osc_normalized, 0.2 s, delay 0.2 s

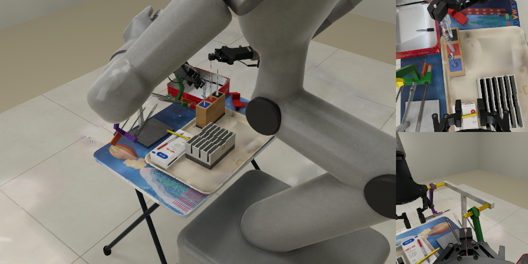R 332 -126 251, 57 82 0, 82 -57 2, 1. L 298 5 223, 1 -53 -85, -100 -1 0, 22. Camera -432 811 860, 53 -60 -61, -75 -66 0

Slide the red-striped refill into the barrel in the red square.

[-0.011, 0.016, -0.077, 0.009, 0.001, -0.167, 1.00, -0.058, 0.221, 0.019, -0.026, 0.002, -0.001, -0.26]
